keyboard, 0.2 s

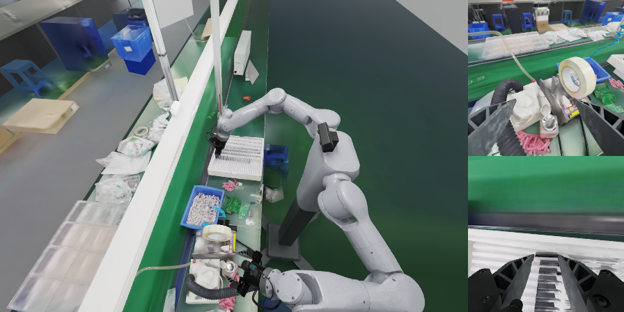R -112 1030 842, -26 95 -14, 7 17 98, 31. L -3 828 161, -70 60 38, 47 -1 88, 78. Camera 1117, 0 77 63, 100 0 0

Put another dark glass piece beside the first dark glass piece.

R> f1 w1 x15
